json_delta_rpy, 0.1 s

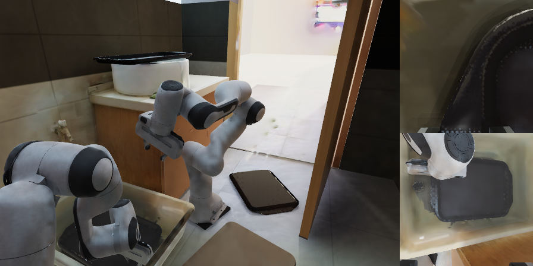R 84 -169 459, 34 -3 -94, 94 -8 34, 66. L 107 -11 34, -11 0 -99, 99 -4 -11, 34. Camera -418 477 864, 40 -83 -38, -90 -44 0

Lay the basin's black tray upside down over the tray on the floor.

{"left": {"position": {"x": -0.2, "y": 0.0, "z": 7.1}, "rotation": {"roll": -0.1, "pitch": 1.0, "yaw": -0.1}, "grip": 0.34}}
